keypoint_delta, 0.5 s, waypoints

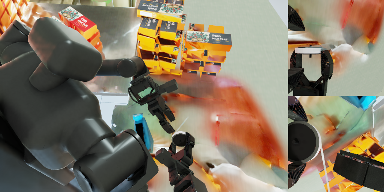R 172 960 370, 13 43 89, 64 -72 26, 83. L 129 895 406, 57 70 -42, -13 -43 -89, 76. Camera 1115, 0 85 53, 100 0 0

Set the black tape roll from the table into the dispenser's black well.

R500500500526470511473530490 L530532477502508518497491482
